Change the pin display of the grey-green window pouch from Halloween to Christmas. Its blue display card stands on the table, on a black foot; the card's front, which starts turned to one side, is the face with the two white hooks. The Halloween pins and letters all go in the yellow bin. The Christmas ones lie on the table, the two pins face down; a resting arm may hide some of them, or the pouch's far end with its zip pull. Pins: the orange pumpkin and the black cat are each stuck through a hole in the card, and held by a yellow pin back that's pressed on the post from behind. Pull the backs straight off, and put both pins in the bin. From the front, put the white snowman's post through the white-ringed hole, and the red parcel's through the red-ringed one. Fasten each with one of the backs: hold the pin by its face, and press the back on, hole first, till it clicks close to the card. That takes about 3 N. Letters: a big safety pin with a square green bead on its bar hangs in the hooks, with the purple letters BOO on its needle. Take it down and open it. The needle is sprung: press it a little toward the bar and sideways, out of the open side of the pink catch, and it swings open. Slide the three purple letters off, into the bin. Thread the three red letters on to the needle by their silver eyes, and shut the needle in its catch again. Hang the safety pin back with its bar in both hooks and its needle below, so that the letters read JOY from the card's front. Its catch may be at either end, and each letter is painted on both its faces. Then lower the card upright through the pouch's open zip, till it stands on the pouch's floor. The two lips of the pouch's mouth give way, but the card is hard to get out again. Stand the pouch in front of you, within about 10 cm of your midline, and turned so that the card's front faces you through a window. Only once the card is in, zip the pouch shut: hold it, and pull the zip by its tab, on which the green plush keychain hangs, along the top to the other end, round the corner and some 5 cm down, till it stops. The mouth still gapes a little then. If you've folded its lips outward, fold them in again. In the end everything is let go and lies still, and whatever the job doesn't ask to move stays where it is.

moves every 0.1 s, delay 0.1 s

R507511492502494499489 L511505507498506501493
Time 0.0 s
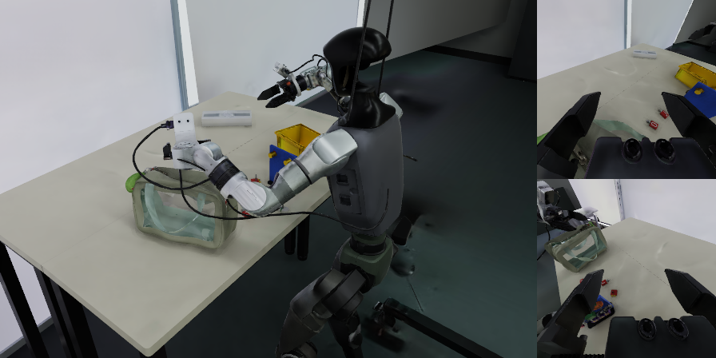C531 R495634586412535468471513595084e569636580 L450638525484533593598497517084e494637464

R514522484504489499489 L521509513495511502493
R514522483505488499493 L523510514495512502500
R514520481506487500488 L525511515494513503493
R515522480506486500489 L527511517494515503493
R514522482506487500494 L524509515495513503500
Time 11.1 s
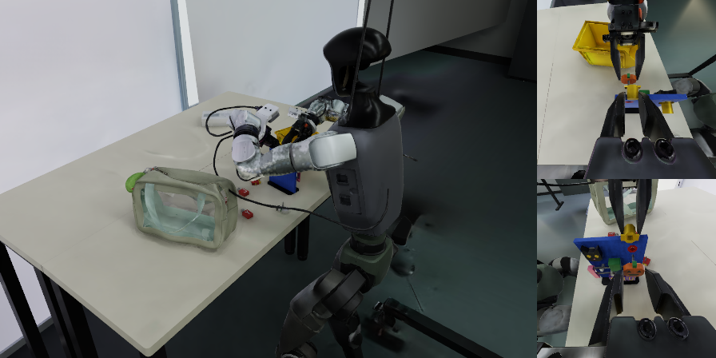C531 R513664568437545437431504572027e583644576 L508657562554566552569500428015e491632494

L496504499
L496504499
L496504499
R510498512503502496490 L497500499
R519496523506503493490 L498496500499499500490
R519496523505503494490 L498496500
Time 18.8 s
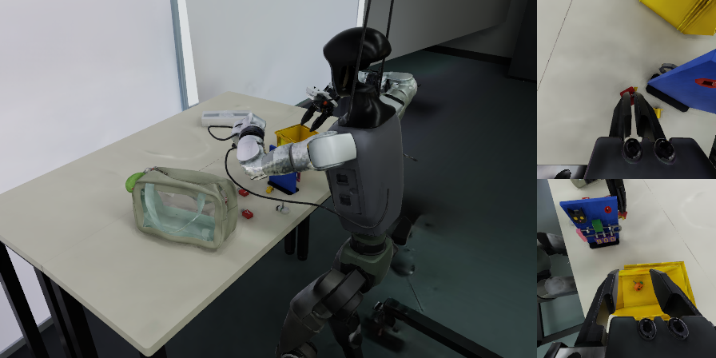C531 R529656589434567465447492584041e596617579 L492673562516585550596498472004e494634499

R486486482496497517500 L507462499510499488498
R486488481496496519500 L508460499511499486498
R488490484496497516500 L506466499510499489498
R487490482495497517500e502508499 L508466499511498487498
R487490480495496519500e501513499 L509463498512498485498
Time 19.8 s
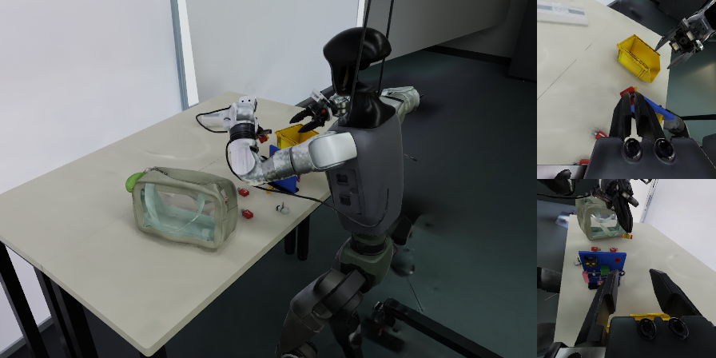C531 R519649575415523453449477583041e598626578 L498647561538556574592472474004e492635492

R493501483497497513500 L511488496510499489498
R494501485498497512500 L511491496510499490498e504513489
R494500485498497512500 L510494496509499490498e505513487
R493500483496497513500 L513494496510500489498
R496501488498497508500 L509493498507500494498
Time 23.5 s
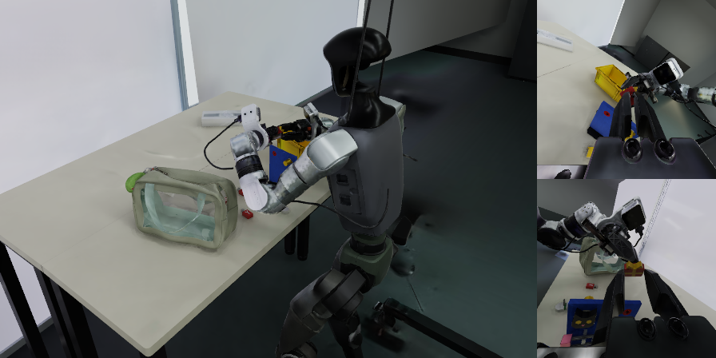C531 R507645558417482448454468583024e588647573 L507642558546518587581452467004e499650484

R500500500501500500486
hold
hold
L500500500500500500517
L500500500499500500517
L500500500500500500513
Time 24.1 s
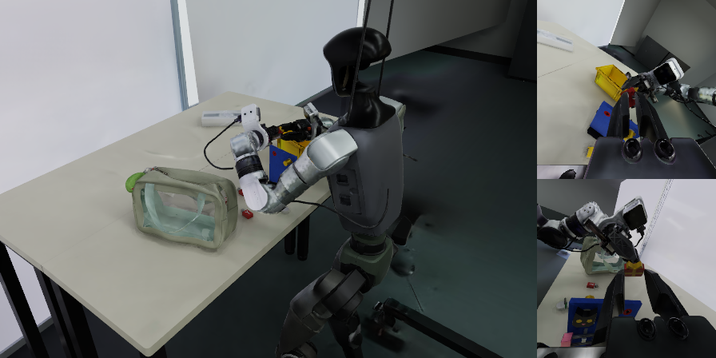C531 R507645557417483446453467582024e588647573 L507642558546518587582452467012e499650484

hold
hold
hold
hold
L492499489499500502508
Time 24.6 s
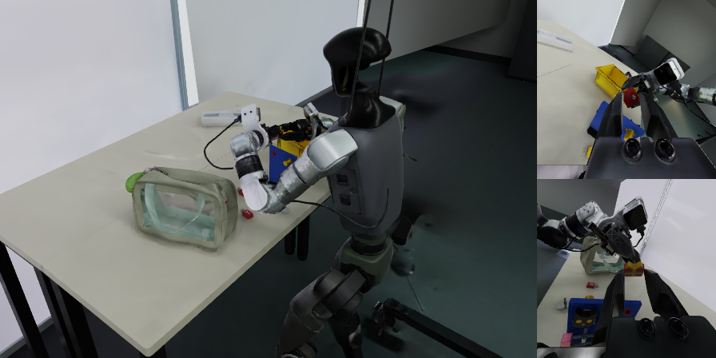C531 R507645557417483447454467582024e588646573 L507642558546518587581452467020e499650483

L484498479498500504508
R504504506501498493490 L485514479495501510506
R508508512502497487490 L494529485493504514500
R507505511501498489490 L498527494495503512500
R507503510500498489490 L499530495494503513500
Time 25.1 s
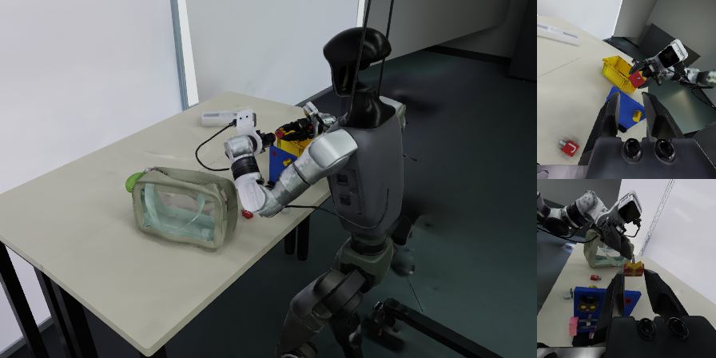C531 R509647560417493445449469580024e590643575 L503647552545529585586460468028e497647477

R508505512501497487490 L498534494493503515500
R506504511501498489490 L497529494494502513500
R506504512500498489490 L497530494494502514500
R508506515501498486490 L497535493493502516500
R507504514501499489490 L496528494494501513500
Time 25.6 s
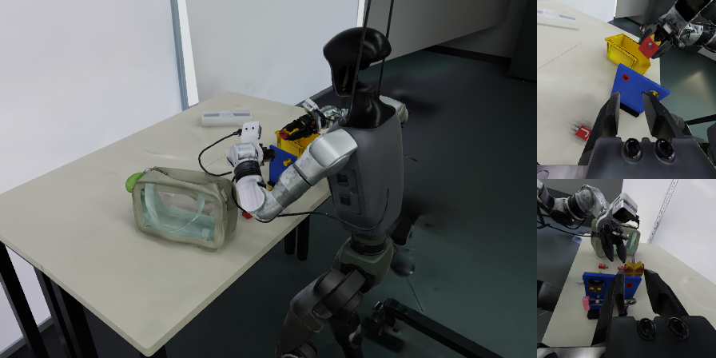C531 R512650564420510441440477577024e591637577 L502659549542544579591474467028e497647473

R507507513501499488490 L497529494494502514500
R507509513501498486490 L496534493493503516500
R506507512501499488490 L496529494494502513500
R503511508500500488490 L496528495495502513500
R502513506501500488490 L494527494495501513500
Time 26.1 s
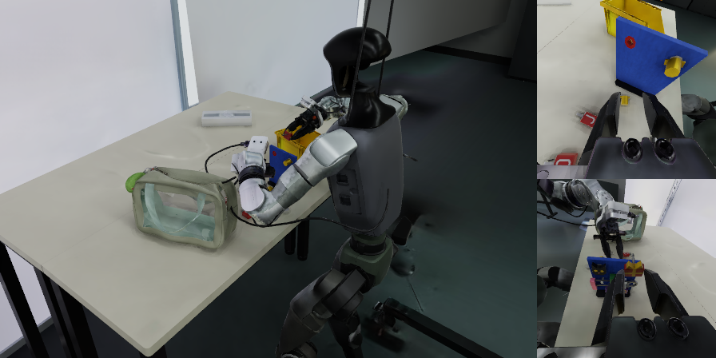C531 R515653568426526439434486574024e591632580 L502672547535559573593489464028e498647471

R501514506502499488490 L494529494494501513500
R501512505502499491490 L494520495496500509500
R499513503501500493490 L495511497497499505500
R497513500501500494490 L496504498
R497513499501500494490 L496503499
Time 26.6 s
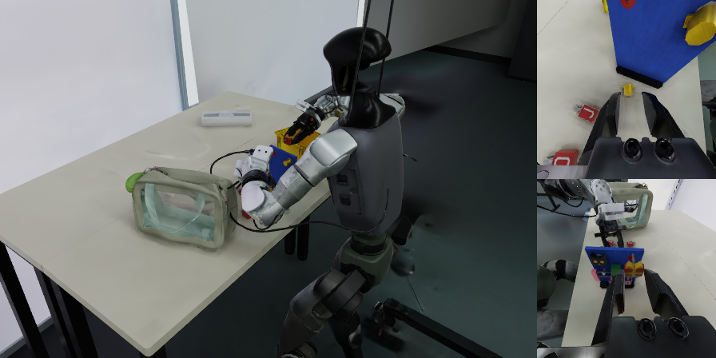C531 R515658569431537438431493572024e588631581 L502680545529566569593498462028e498648471

R497511500501500494490 L497501499
R497510501501500495490 L496501499
R497509501501500496490 L497501499
R497509500501500496490
R497508500501500496490
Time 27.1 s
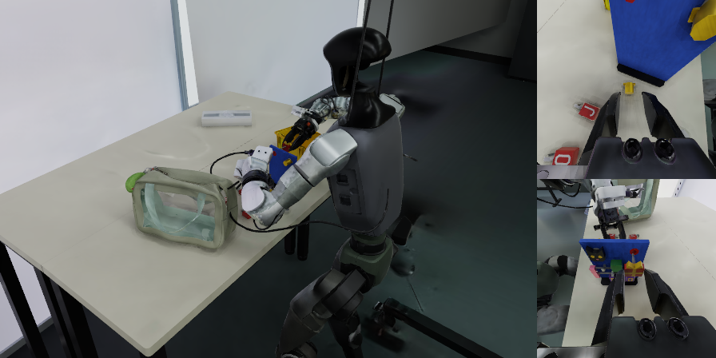C531 R514663567435543437430497571024e586632581 L501680545528567568593499463028e498648471

R497505501
R498502502
R499500503
R499499502
R498499502
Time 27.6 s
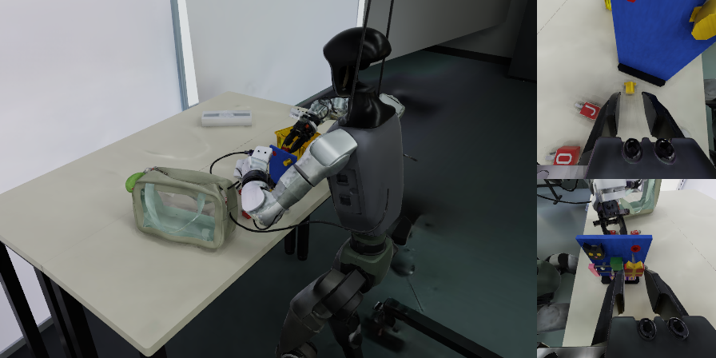C531 R514664567437546437429499571024e585632581 L501680545528567569593499463028e498648471

R498499502
R499499502
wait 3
L501506504
L503513507501501500500
L505518510
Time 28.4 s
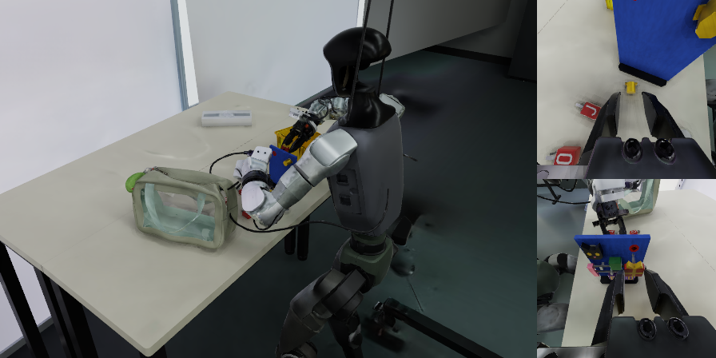C531 R513664567437546438430499571024e585632581 L500681546527567569593499464028e499648471

L506519510500502500500
L505515509
L505510508
L503504506
L503501504
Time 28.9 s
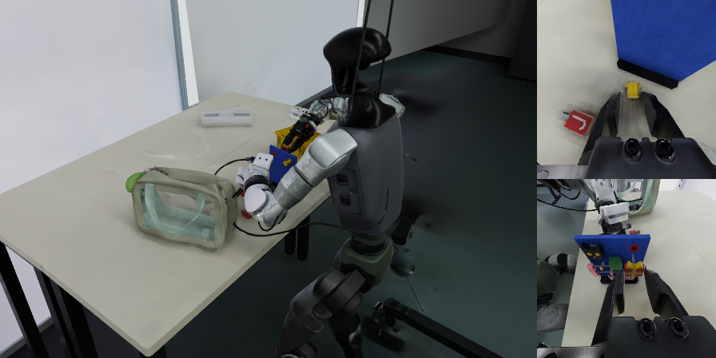C531 R513664567437546438430499571024e585632581 L502688549528568568593499463028e500651474

L503499502501502500478
L503499503501502500478
L503499502501502500488
L503499502500501500493
L503499501500501500493
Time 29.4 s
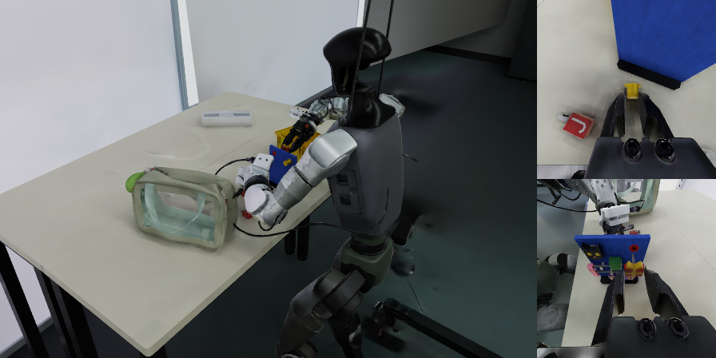C531 R513664567437546438430499571024e585632581 L502688549528567569593500463015e500651475

L502499501500501500493
L502484502
L501469502500502500490
L501463501
L500465503500507499490
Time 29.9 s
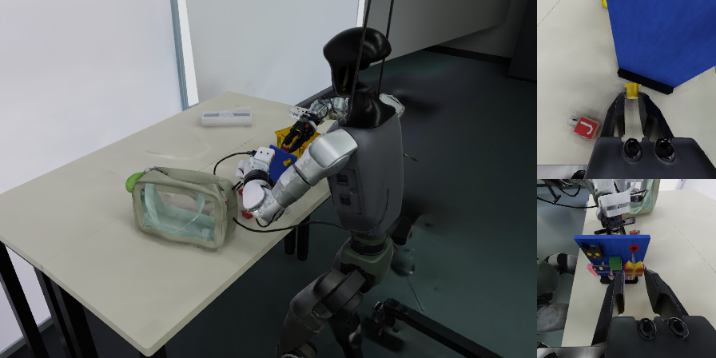C531 R513664567437546438430499571024e585632581 L502682550528568568592501461015e498649476

L501469506500512499490
L499476507500511499490
L499484506499511499490
L499488506499512499490
L499488507499512500490
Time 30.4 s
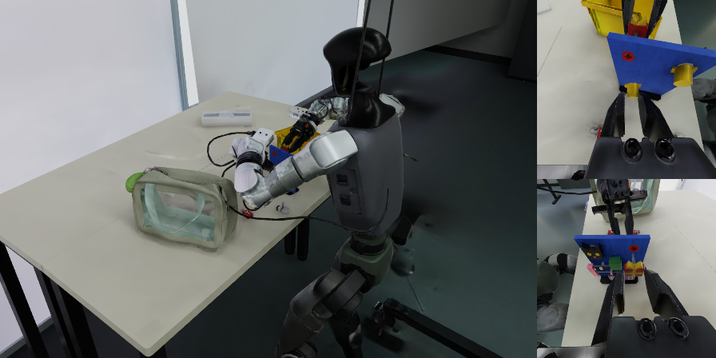C531 R513664567437546438430499571024e585632581 L503670553540567563584501446015e493642481

L498494504499507500490
R499500500 L498495503499506500490
L498494504500506499490
R499500500500499500490 L497492505501506500490
R499501500 L497493505500506500490
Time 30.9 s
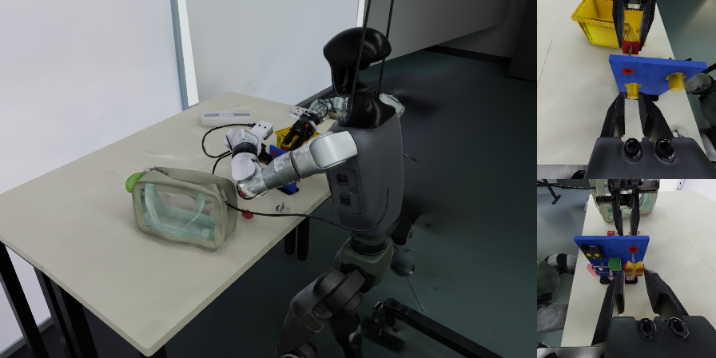C531 R513664568436546438430499571024e584632581 L503667555548567556576500435015e492638486

R499501500500498499490 L497492505500506500490
R499502499 L498493505500506500490
R500502500 L497496503
R500502500 L498498502
L498498501
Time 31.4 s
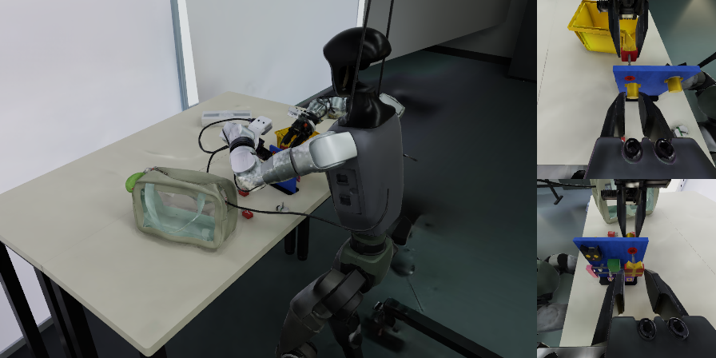C531 R513664567437546437429499570024e583633581 L503664557553567552570500429015e491636489

L498497501
L498498501
L498498501
L498498501
L498498501
L498499501
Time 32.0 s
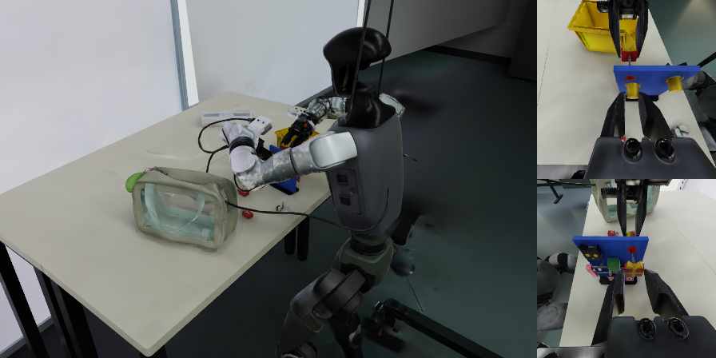C531 R513664568438546437428499570024e583633581 L503664557553567552570500429015e491636490

L499499500
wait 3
R499501498 L502501502
R497502495 L503501504501500499490
R497501496 L503501505
R498500497 L502501505
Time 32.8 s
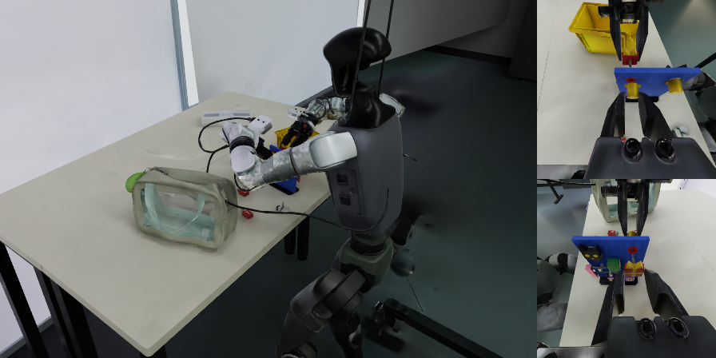C531 R512665567438546437428500570025e583633581 L503664558553567552570500429015e491636490

R497500497 L502501503
R495500494
R494500492
R494500492
R494500493
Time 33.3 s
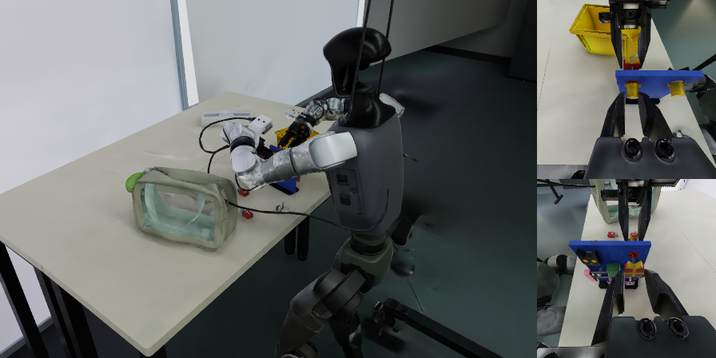C531 R510665565438546437428499570025e582633581 L503664559553566553570500429015e492636491

R495500494
R495500494
R495500494
R496499494 L502500501
R497499494500498501490 L504499502
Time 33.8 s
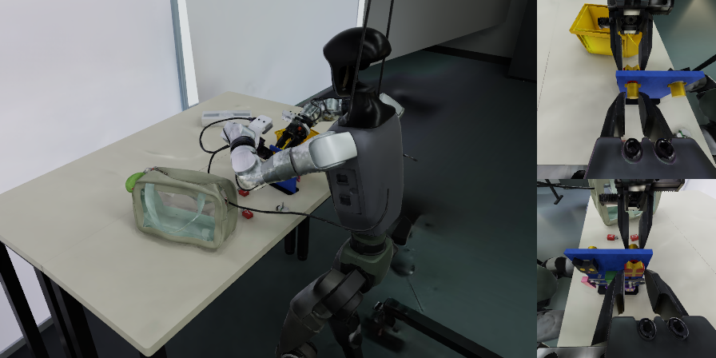C531 R508665563438546437428500570025e580634581 L503664559553566553571500429015e492636491

R497498494 L506498503501502499490
R497497494499498502490 L508498503
R498497496 L506498502
R498497496 L504498502
R498497496 L504498502
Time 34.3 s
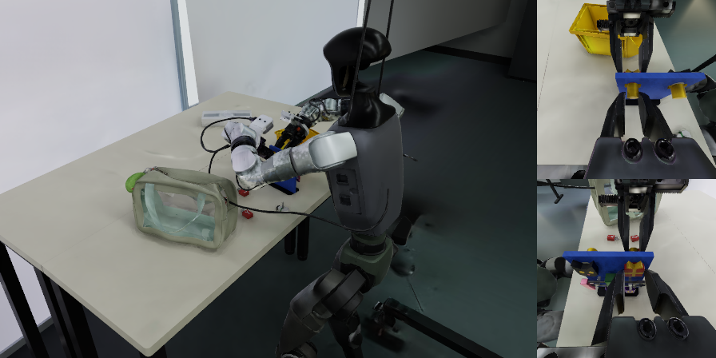C531 R507665562438546436428499569025e580634581 L504664559553567553571500429015e492636491

R498497496 L504498502
R498498496 L504498502
R498498496 L504498502
R498498496 L504498501
R498497496 L504498501
R499499498500499501490 L502499501
R500500500500500500490 L500499500500500500490
R500500500500500500515 L500499500500500500515
R500500500500500500515 L500499500500500500515
R500500500500500500511 L501500500500500500511
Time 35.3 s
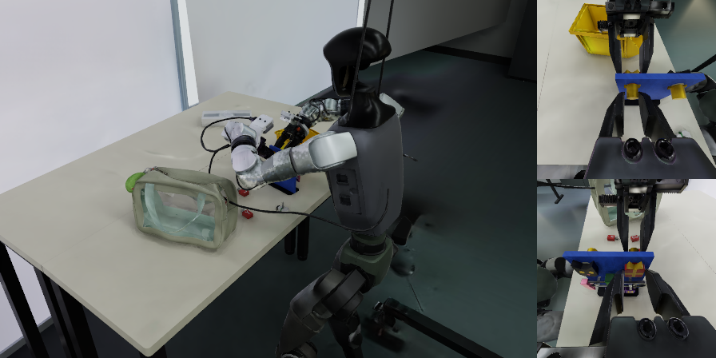C531 R507665562438546436428499569031e580634581 L504664559553567552570500429022e492636491

hold
hold
L498501499
hold
R504497505 L491495492
R509494509 L483489484
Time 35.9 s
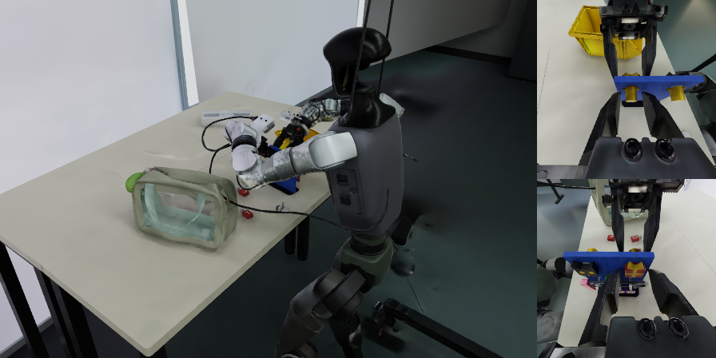C531 R507665562438546436428499569037e580634581 L504664559553567552570500429028e492636491

R512491513 L496487476
R512490513 L516488474
R508493509 L521493480
R513496496 L522494482
R517497486 L519494482
